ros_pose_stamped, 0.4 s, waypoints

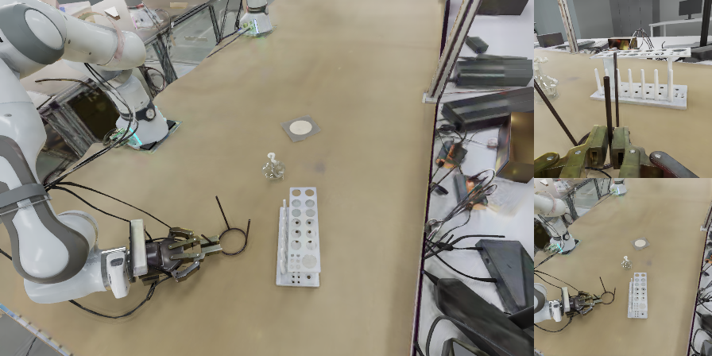R 533 -342 54, 68 68 -30, 68 -73 -11, 5. Camera 841 -532 641, -35 56 -75, 90 41 -12
pose: {position: {x: 0.5330, y: -0.3418, z: 0.0539}, orientation: {x: -0.760, y: -0.265, z: -0.535, w: 0.258}}
gripper: {position: 0.0048}

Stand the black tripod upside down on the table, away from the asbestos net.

pose: {position: {x: 0.5330, y: -0.3420, z: 0.0534}, orientation: {x: -0.760, y: -0.265, z: -0.535, w: 0.258}}
gripper: {position: 0.0190}
